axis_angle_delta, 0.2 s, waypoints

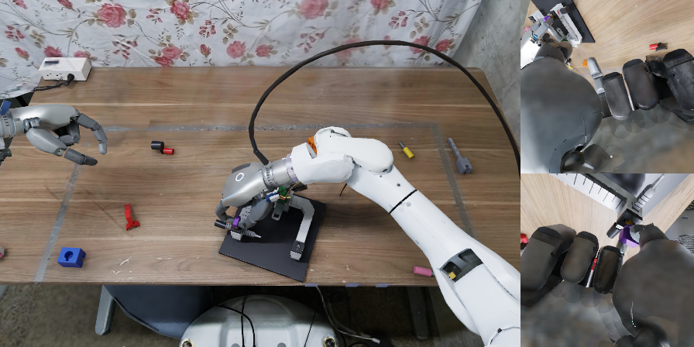R 400 50 101, -13 10 -99, -49 -87 -2, 7, tips -45 -146 234, -45 -161 234, -18 -133 140, 0 -134 138, 15 -145 126. L 477 321 254, -37 -58 -72, 92 -15 -35, 27, tips -61 146 218, -61 181 219, -27 150 121, -12 153 121, 8 162 108. Camera 32 1 866, 55 -1 -84, -1 -100 0

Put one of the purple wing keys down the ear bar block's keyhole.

right position: 0.1 0.0 -0.2; rotation: -0.52 0.13 -0.85 0.1; gripper: 0.0; thumb: 0.0 0.0 0.0; little: 0.0 0.0 0.0
left position: 0.0 0.0 0.0; rotation: 0.22 0.69 -0.69 0.1; gripper: 2.9; thumb: 0.0 0.0 0.0; index: 0.0 0.0 0.0; middle: 0.0 0.0 0.0; ring: 0.0 0.0 0.0
